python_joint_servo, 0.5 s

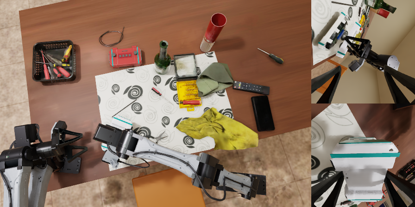R joints 77 142 134 -62 1 -89, 134 147 82, 9 33 -94, 24 91 34, 89. L joints 16 28 23 -76 78 -34, 97 256 175, 30 -93 -20, 46 -4 89, 97. Camera 102 -18 946, 22 2 -98, 10 -99 0
right.servo_j([1.335, 2.480, 2.347, -1.088, 0.012, -1.550])
right.gripper.move(0.089)
left.servo_j([0.286, 0.494, 0.398, -1.326, 1.365, -0.587])
left.gripper.move(0.097)

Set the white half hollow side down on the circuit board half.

right.servo_j([1.337, 2.510, 2.311, -1.035, 0.012, -1.538])
right.gripper.move(0.079)
left.gripper.move(0.098)
